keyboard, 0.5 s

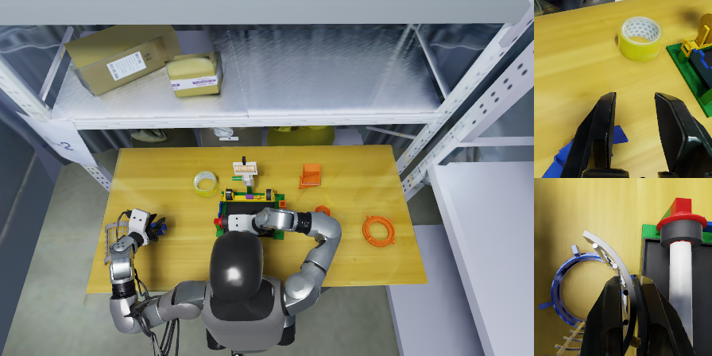R -68 958 294, -57 82 -1, -4 -1 100, 8. L -337 940 337, 33 51 79, 93 -4 -37, 28. Camera 1116, 2 89 46, 100 -2 0

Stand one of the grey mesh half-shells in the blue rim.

R> a1 f2 w1 j1 x8 L> x1
